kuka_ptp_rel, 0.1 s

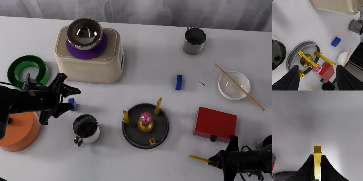R joints -20 87 -30 44 48 57, 214 -230 50, 11 50 -86, -98 22 0, 8. L joints 10 84 -58 -51 60 -15, 338 219 209, 41 -58 -71, 62 -39 68, 48. Camera 5 6 981, 43 3 -90, 7 -100 0

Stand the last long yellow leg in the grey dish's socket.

R: PTP_REL {A1 0.05, A2 0.01, A3 0.01, A4 0.06, A5 -0.02, A6 0.02}
R: GRIP(0.0)
L: GRIP(47.9)
